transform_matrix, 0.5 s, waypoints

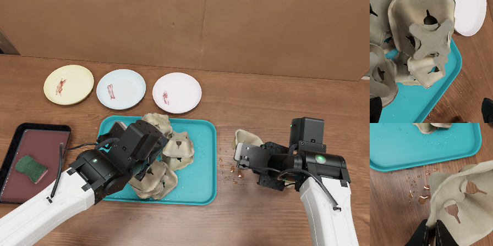R 296 -216 191, 33 33 -88, 94 -19 29, 8. L 321 53 196, 60 -18 -78, 63 -50 60, 86. Camera 51 -42 847, 47 2 -88, 7 -100 2
right matrix: 0.071 0.940 0.333 0.296 0.926 -0.186 0.327 -0.216 0.370 0.286 -0.884 0.191; gripper: 0.008
left matrix: 0.499 0.626 0.599 0.321 0.846 -0.501 -0.182 0.053 0.185 0.598 -0.780 0.196; gripper: 0.086

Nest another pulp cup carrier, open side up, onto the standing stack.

right matrix: 0.085 0.917 0.389 0.291 0.995 -0.056 -0.087 -0.310 -0.058 0.395 -0.917 0.164; gripper: 0.000
left matrix: 0.339 0.792 0.508 0.369 0.867 -0.472 0.159 0.059 0.366 0.387 -0.847 0.168
